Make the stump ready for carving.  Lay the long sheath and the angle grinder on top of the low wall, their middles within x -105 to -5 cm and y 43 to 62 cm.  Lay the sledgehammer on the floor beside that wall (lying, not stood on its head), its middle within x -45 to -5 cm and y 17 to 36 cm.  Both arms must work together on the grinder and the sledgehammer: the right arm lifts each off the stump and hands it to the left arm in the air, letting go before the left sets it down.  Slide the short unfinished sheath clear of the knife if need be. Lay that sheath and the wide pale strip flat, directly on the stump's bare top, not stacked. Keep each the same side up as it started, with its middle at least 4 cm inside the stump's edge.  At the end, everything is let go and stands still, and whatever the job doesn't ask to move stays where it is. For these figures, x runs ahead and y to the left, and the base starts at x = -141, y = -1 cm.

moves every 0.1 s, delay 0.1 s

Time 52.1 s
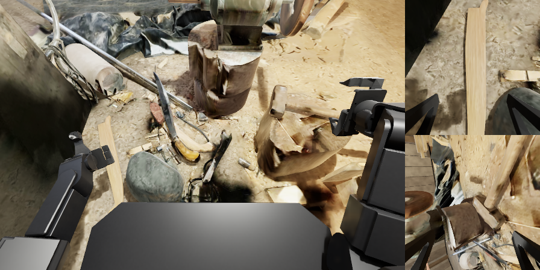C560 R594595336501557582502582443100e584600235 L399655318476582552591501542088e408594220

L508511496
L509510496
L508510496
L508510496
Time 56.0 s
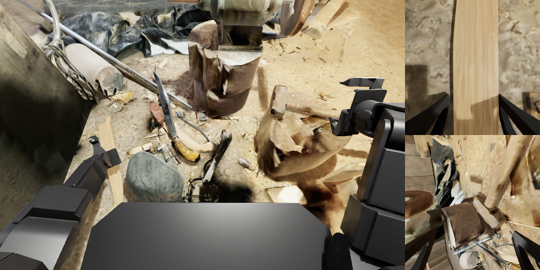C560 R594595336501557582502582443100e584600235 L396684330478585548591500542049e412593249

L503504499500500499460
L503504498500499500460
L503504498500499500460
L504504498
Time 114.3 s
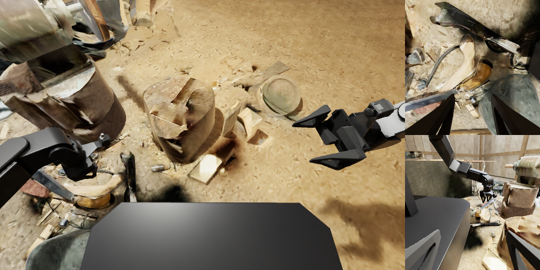C560 R552584294401501485485500599085e636546251 L409641297496600497566500425047e380569230

hold
hold
hold
hold
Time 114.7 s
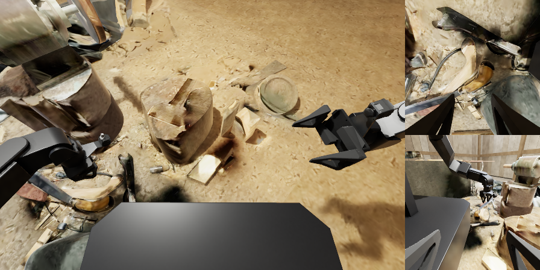C560 R552584294401501484484500599085e636546251 L409641296496600497566500425047e380570230

hold
L499509500
L498517499
L494530497
L496540496499498500500
L497542495498497499500e510511508
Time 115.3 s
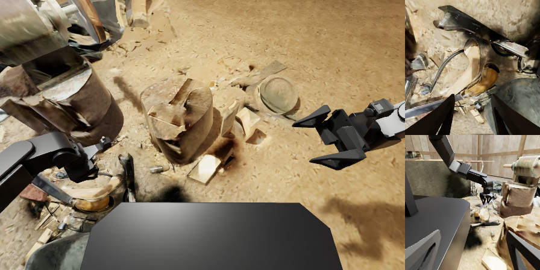C560 R552584294401501484484500599085e636546251 L407650296496600499566502425046e382571230

L495540495497498499500e509510509
L492529497
L496522497
L499512498
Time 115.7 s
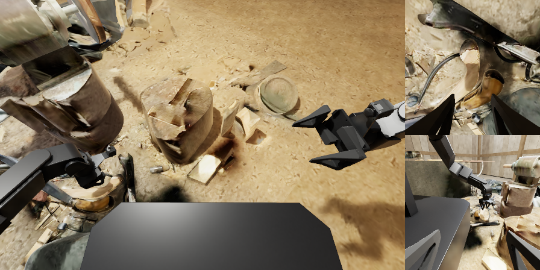C560 R552584294401501484484500599085e636546251 L406661295497600498568500426047e384575232

L499505499
hold
hold
hold
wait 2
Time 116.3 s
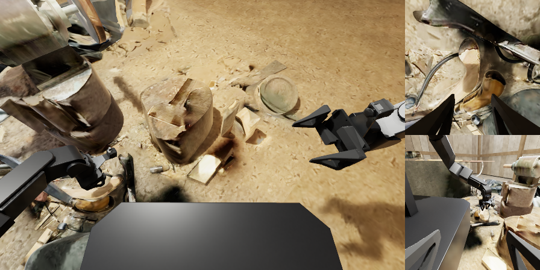C560 R552584294401501484484500599085e636546251 L406662295497600497568500427046e385575233

L501502500
hold
hold
hold
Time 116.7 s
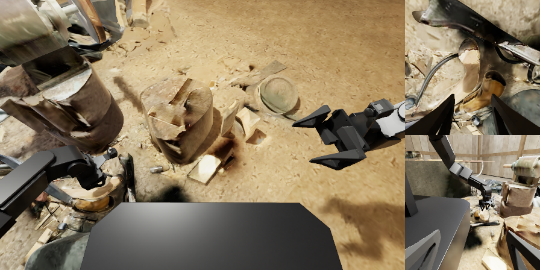C560 R552584294401501484484500599085e636546251 L406663295497600497568499427047e386576234

hold
L499510499
L498520499
L499535496
L498543496
L497540494
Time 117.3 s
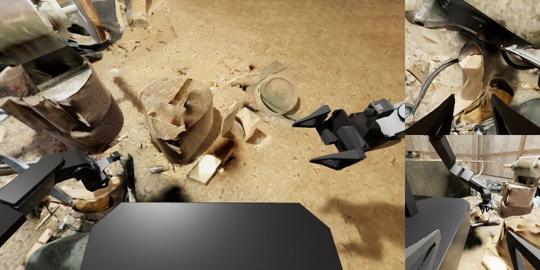C560 R552584294401501484484500599085e636546251 L406674295497600499567501426047e389579237

L496534494
L495524496
L497517497
L497512498
